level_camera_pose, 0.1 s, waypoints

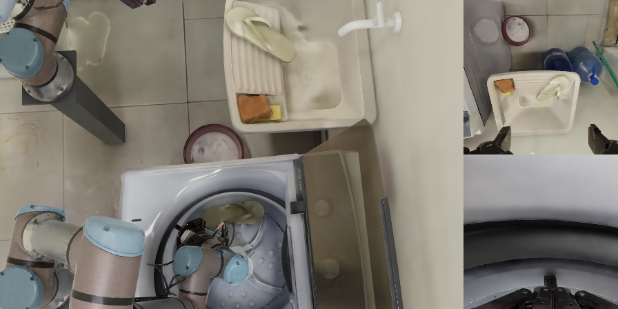R -162 1600 16, -56 74 37, 55 0 84, 0. L -176 1044 546, 51 86 3, -5 -1 100, 88. Camera 2177, 0 99 15, 100 0 0
R459900254444574537555500584000 L456761387551586503495499600088

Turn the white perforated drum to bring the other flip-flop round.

R458900253442573537554500584000
